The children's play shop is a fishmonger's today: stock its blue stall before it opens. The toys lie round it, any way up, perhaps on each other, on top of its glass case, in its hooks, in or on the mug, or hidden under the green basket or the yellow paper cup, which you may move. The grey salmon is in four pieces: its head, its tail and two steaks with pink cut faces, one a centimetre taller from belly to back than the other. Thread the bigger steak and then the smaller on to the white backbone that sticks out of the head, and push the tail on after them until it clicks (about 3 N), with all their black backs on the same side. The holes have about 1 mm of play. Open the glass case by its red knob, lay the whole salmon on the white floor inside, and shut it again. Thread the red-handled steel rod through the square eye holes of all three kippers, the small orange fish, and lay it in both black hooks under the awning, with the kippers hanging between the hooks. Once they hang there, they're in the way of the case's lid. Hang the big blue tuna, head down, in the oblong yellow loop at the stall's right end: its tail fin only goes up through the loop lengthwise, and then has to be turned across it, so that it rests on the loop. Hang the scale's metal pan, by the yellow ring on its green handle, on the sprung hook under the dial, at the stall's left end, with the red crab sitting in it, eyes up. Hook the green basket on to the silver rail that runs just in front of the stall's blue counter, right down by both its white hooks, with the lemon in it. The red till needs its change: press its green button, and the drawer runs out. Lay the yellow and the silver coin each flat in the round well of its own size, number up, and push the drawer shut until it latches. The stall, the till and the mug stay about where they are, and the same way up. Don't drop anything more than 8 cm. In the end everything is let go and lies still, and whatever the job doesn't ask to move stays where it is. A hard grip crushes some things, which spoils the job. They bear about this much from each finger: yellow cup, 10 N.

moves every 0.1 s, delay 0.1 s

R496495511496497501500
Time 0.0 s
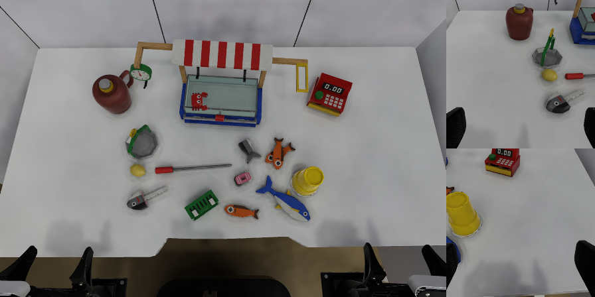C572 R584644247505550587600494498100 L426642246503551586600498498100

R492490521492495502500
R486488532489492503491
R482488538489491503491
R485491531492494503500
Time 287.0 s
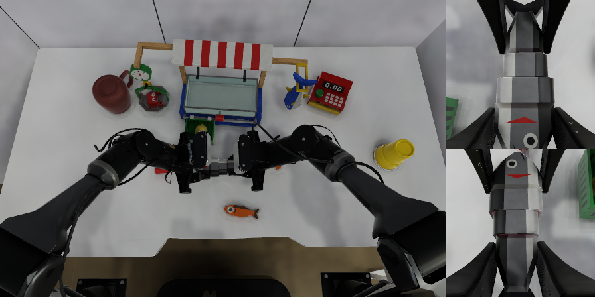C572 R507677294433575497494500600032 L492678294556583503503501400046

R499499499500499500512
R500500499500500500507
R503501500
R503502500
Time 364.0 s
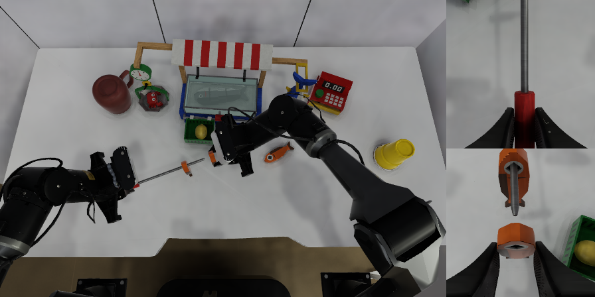C572 R497665296436575481466495594028 L449662279528595516534506406016

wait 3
R499501500
R497501500
R496501500501499501500
R495502500
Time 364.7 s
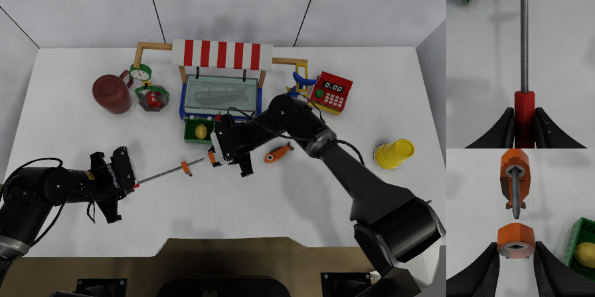C572 R496664296436575481465494594028 L449662279528595516534506406016

R495503500
R494503500
R494504500
R494504501
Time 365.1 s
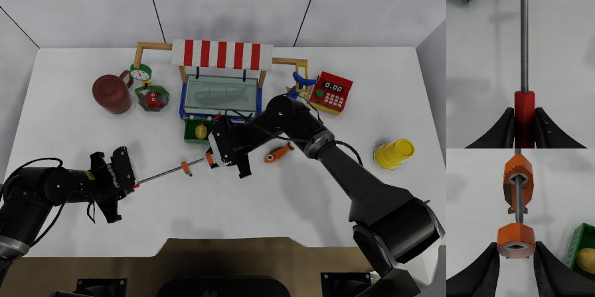C572 R495664295436574480464494593028 L449662279528595516534506406016

R493504502
R494504503
R493504502
R492505501
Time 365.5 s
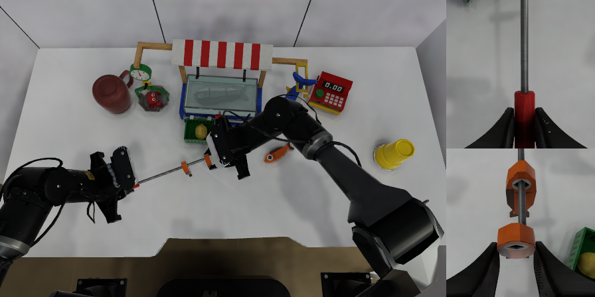C572 R494664295436574480464494593028 L449662279528595516534506406016

R492505501
R493505501
R493504501
R494504501
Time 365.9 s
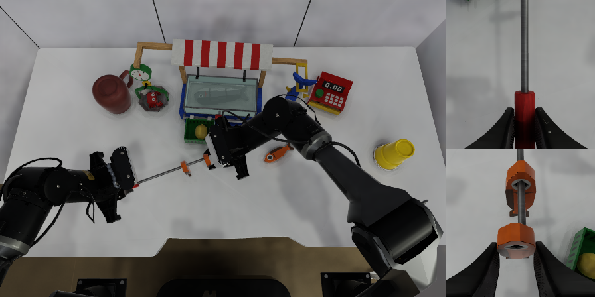C572 R494664295436574480464494593028 L448662279527595517534507406016

R494504501
R494504501
R494504500
R495503500 L502500500
R496502499 L503500499
R498502499 L503499499
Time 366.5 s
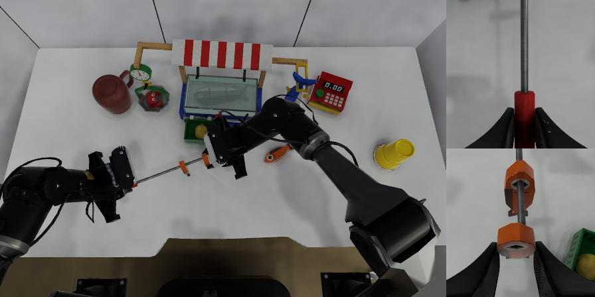C572 R493665295436575481465494593028 L448662279526595516534507406016

R498501499 L503499499
R498501499 L503499499
R498501498 L503499499
R498501499 L503499500
L503499500
L503499500
L503499500
L503499499
R499500499 L503499500
L503499500
R502500500 L503499500
R505500501 L503499500
R507500502 L503499500
R508500503 L503499500
R510500503 L502499500
R512500503
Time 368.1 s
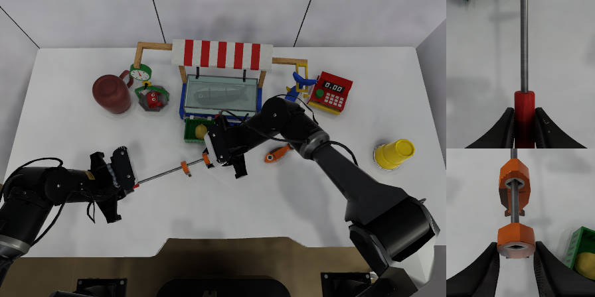C572 R493665295436574480464494593028 L450662279530594516533506406016

R515500505 L494501500
R516501505 L492502500499499503490
R516501506 L493501500499499503490
R515501506 L493501500499499503490
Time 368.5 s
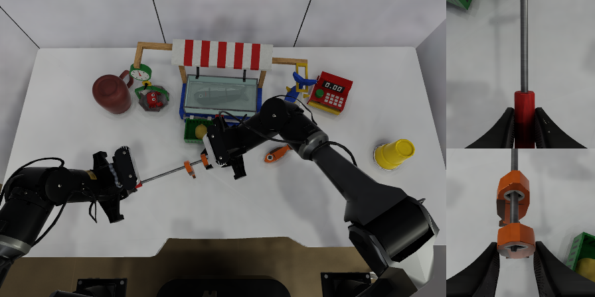C572 R492665295435574480464493593028 L450661279530594517533506406016

R515501505 L494502500
R515501505 L496502499
R512500504 L497502499
R508499501 L498502499
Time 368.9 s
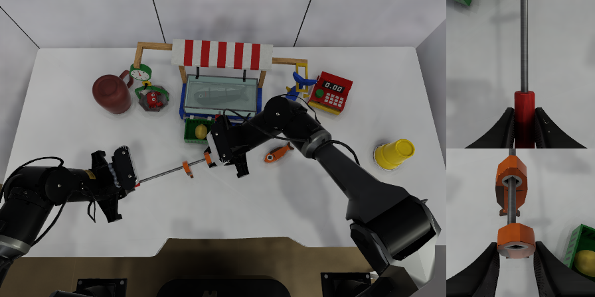C572 R495666297435574482466493594028 L449661279528595517532507406016

R504498498
R502499497
R501500498
hold
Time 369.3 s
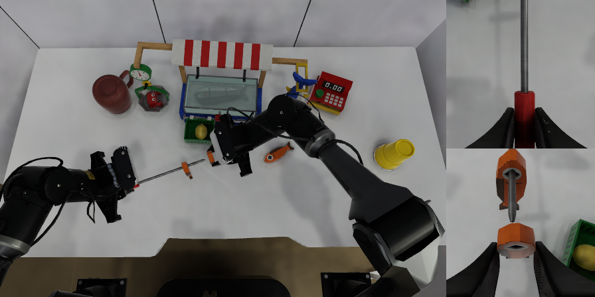C572 R496665297436574481465494594028 L449662279528595516533506406016

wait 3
R498501499
R496503498499500501500
R495503497
R496503498
R496501500
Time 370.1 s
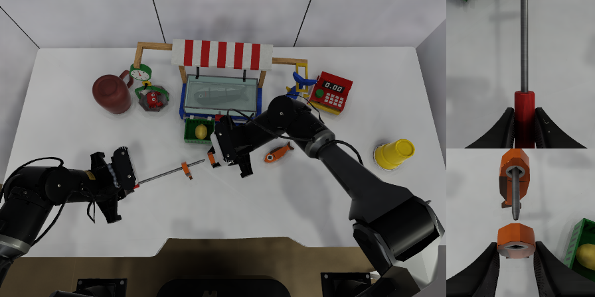C572 R496666296436574480465494593028 L449662278528595516533506406016

R496501501
R496500501
R496500501
R496501501
R497501501
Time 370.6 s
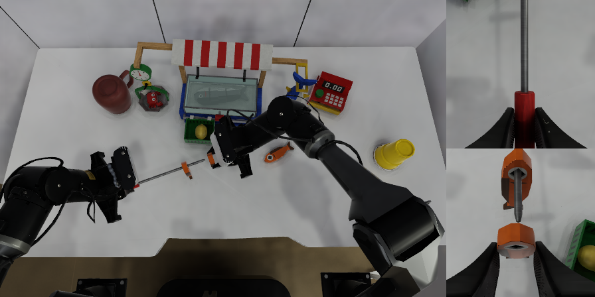C572 R496666296436574480465494593028 L449662279528595516533506406016

R499501501
R500502501
hold
hold
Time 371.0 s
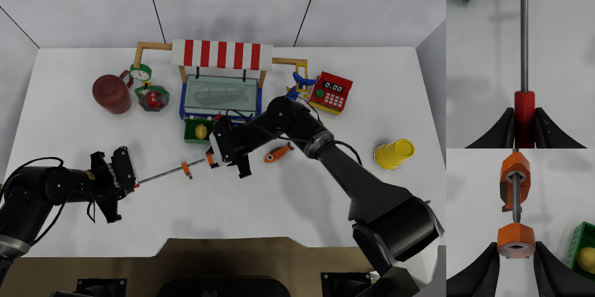C572 R495666296435574481465494594028 L449662279528595516533506406016

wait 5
R499500500
R498501500
R497502500
R496502500500500501500
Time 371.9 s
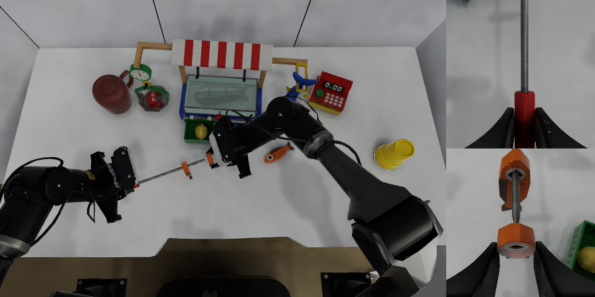C572 R495666296435574480465494594028 L449662279528595516533506406016

R495501499
R494500498
R494500498
R494500497
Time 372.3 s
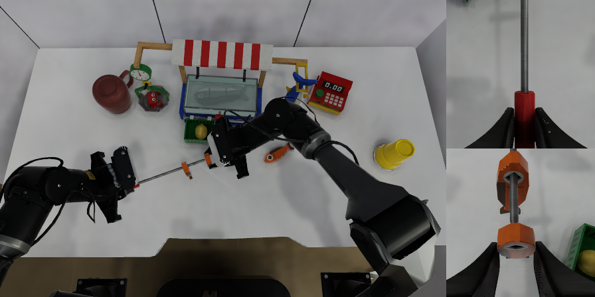C572 R494667295435573480465494594028 L449662279528595516533506406016

R494499498
R494499498
R496499499
R497499499
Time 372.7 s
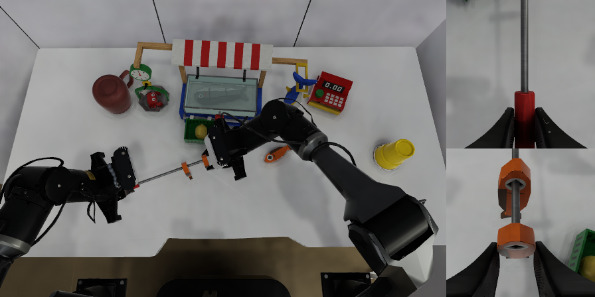C572 R492667295435573480465493593028 L449662278527595516533506406016

R498499500
R498499500
R498499500
R498499500
R498499500
R498499500
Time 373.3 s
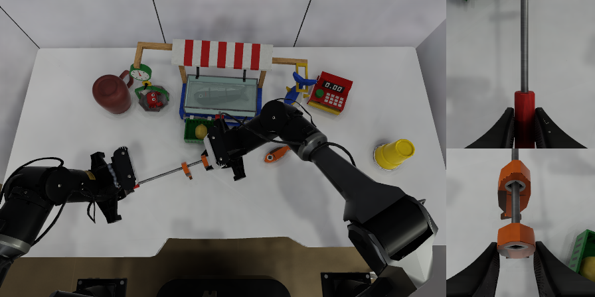C572 R492667295435573480465494593028 L449662278527595516533506406016

hold
hold
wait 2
R494499498
R488500496
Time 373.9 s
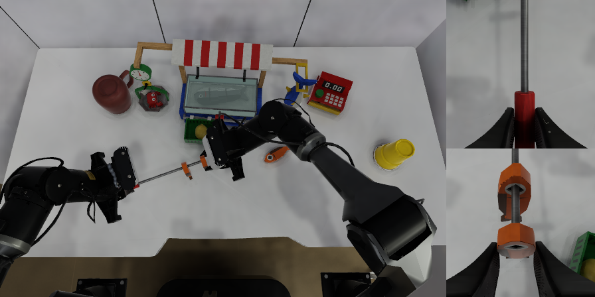C572 R491667294435573480465494593028 L449662278527595516533506406016

R483500494
R482500494
R488500496
R489500498
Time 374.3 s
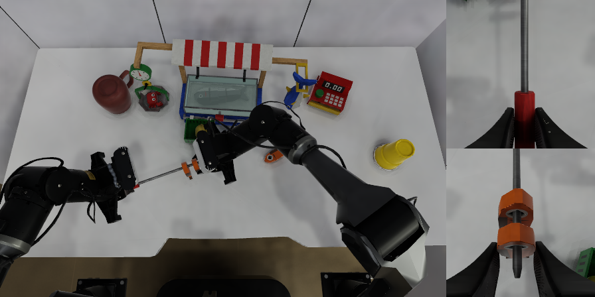C572 R486667292435573480465494593028 L449662278527595516533506406016

R490500498
R490500498
R493499498
R494500499
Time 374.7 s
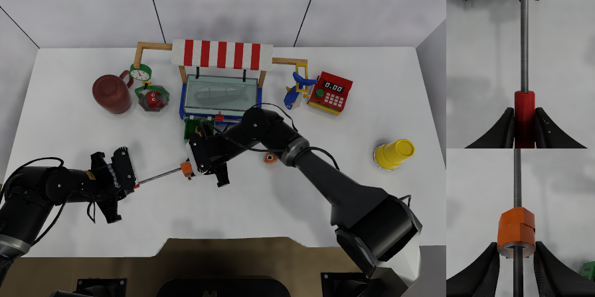C572 R483667291435573479464495593028 L449662278527595516533506406016

R494500499
R492500498
R493500499
R496500500
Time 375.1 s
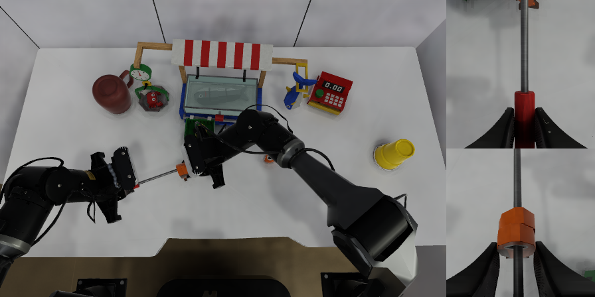C572 R480667290435573479465495593028 L449662278527595516533506406016

hold
hold
hold
hold
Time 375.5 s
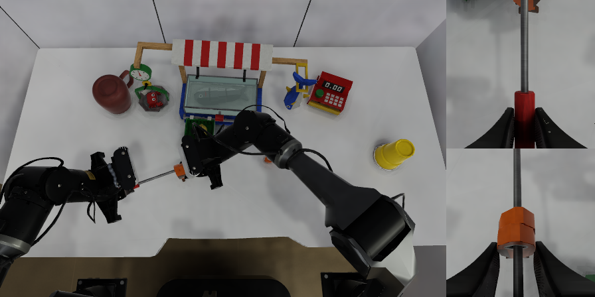C572 R480667290435573479465495593028 L449662278527595516533506406016

hold
hold
hold
hold
R500499500500500500514
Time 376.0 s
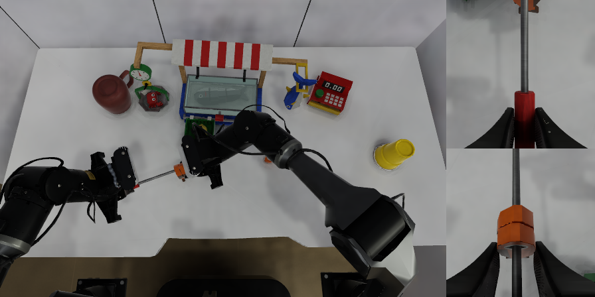C572 R480667290435573480465494593028 L449662278527595516533506406016

R500499500500500500512
R500499500500500500507
hold
hold
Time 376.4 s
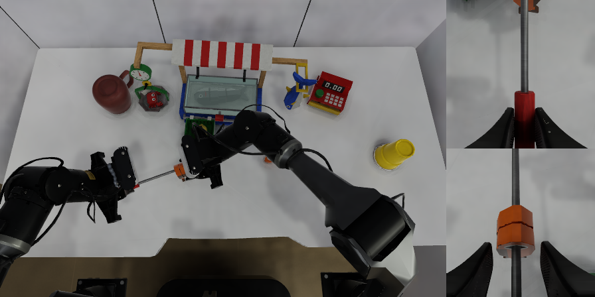C572 R480667290435573480465494593039 L449662278527595516533506406016

hold
R507493501
R513487502
R518480504
R523476504
R517482503 L486497495503499500490
R510490500 L472495490506498501490
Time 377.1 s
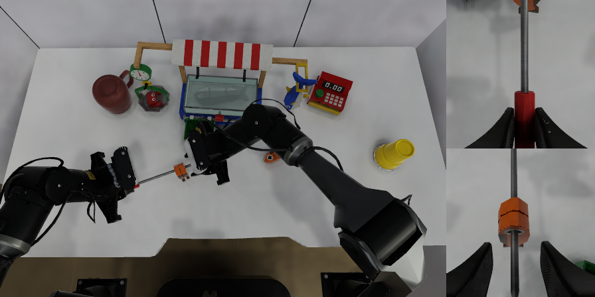C572 R485661292435573481465493593039 L448662278528595517534506406016

R505496499 L476497490505498501490
R504498498 L474504487505499501490
R504498498 L470509485505499501490
R504498499 L462512483506498502490
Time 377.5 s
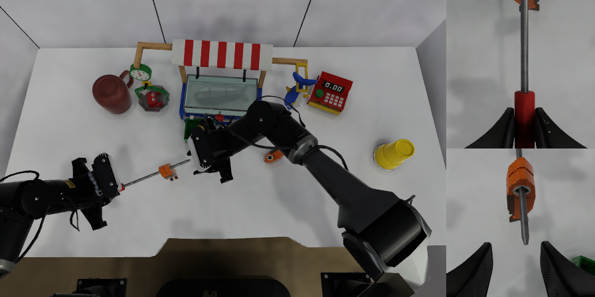C572 R485661292435573481465493593039 L438661275526593524538513408016

R503498499 L473509487504500501490
R516502501501499495500 L487505492
R529505502503499489500 L498503496
R540508506506499484500 L501503496
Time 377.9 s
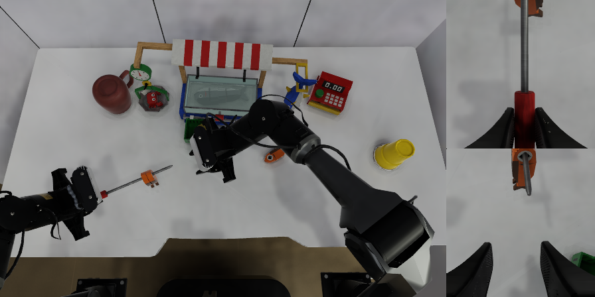C572 R489660293438576481464493593039 L431662273524593529538518409016

R544511508507500481500 L501503496
R532511506505500485500 L501503496
R531512507506500485506 L501502497
R533513508508500483506 L501501498
